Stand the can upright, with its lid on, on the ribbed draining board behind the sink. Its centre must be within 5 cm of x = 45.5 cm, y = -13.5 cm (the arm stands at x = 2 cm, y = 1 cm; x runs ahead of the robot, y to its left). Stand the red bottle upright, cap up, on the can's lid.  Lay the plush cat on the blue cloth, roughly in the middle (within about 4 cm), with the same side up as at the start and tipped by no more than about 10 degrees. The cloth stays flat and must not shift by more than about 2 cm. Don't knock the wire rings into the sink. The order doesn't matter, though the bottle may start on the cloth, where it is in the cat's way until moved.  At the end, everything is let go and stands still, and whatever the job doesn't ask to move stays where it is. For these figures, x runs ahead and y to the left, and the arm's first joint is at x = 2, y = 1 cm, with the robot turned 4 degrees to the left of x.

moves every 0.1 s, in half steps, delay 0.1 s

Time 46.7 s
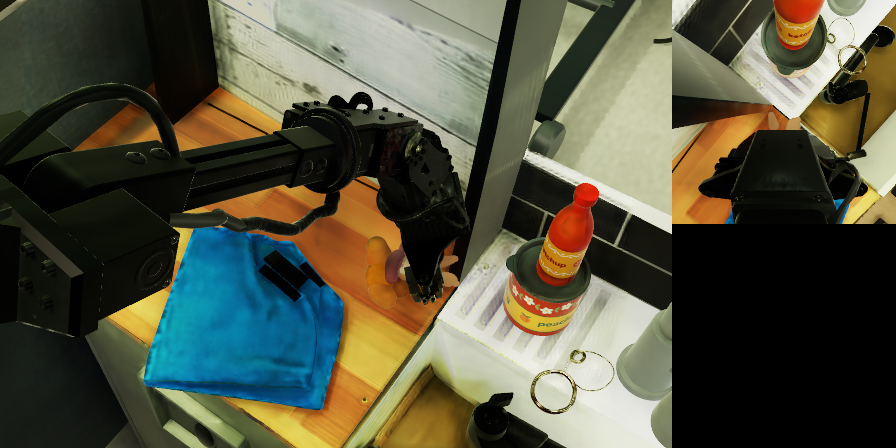C554 R518643346523597503492498600030

hold
hold
hold
R472498500
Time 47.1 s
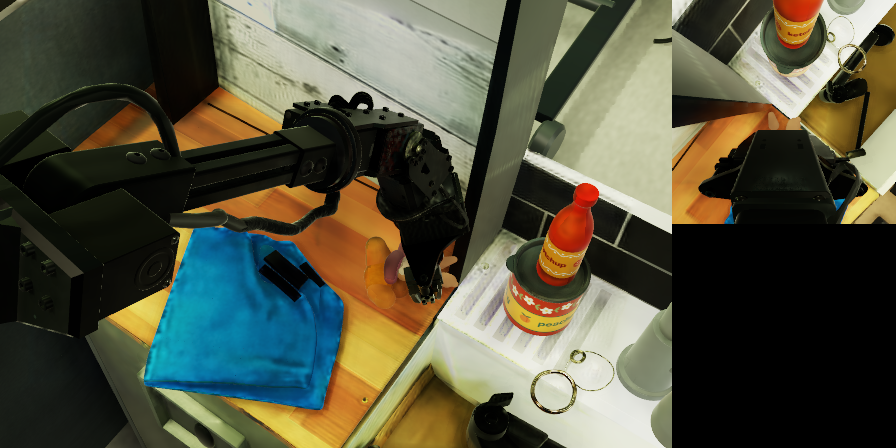C554 R518643346522597503492499600030

R446498501
R428496500500498500490
R418496509500494500490
R419492513502492498490
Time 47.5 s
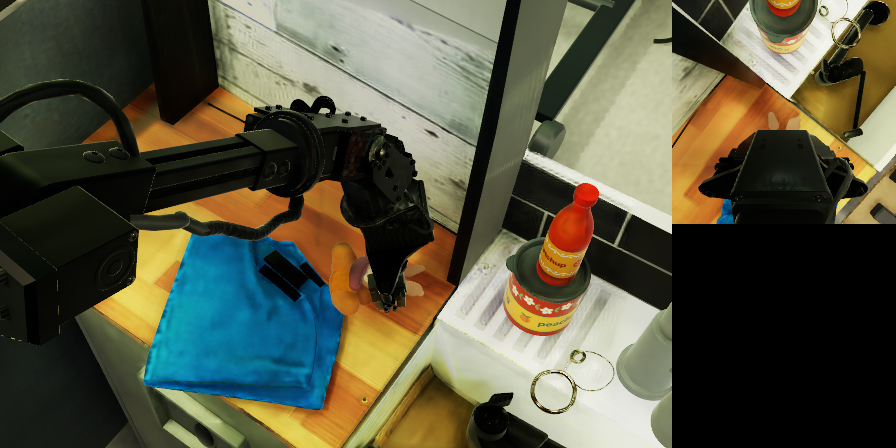C554 R509642344520598501495500600030

R419498513502492498490
R419504511502492498490
R425506510502492498490
R445504509502492498490
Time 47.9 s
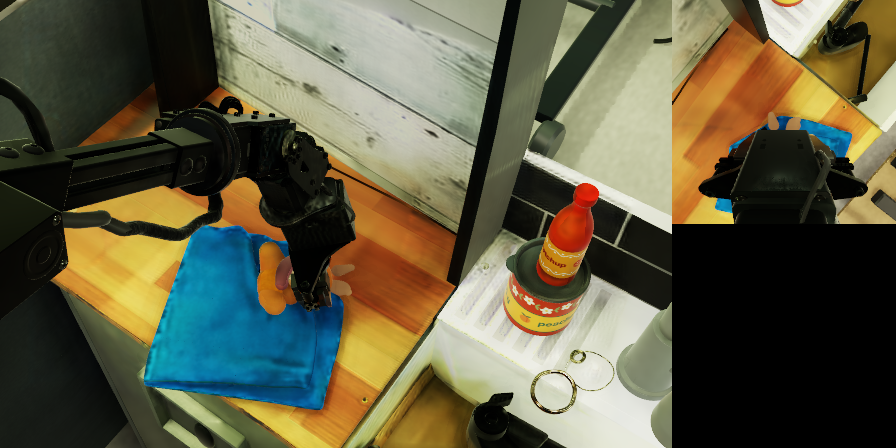C554 R495643345520598501495500600030

R459512510502492500490
R466518507502494500490
R470522505
R474520502
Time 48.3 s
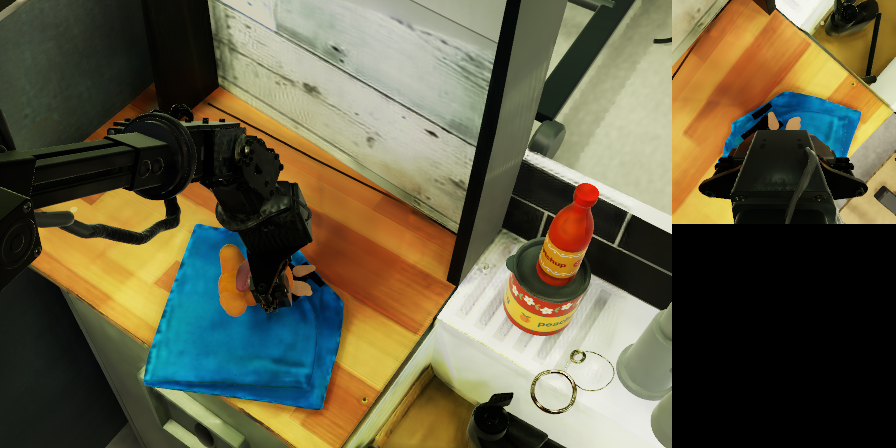C554 R489644345520598503493499600030

R478518502
R480516502
R486510503
R490514503
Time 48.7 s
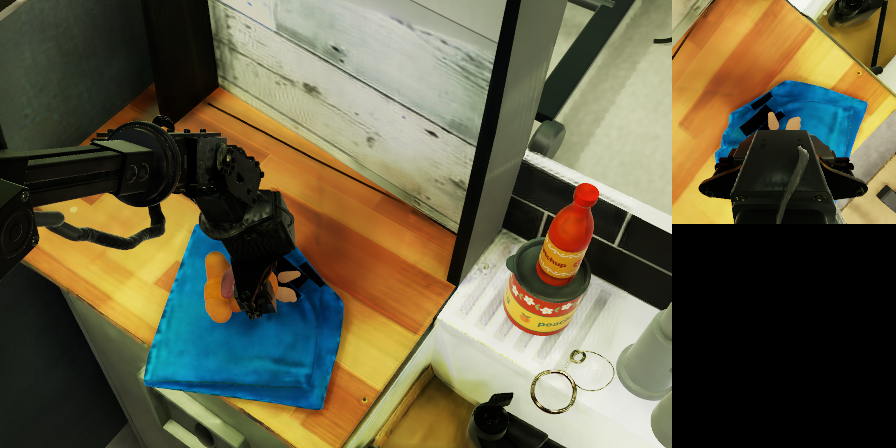C554 R485647346521598503492498600030

R492518501
R492520501
R494518499
R494510501498496500519
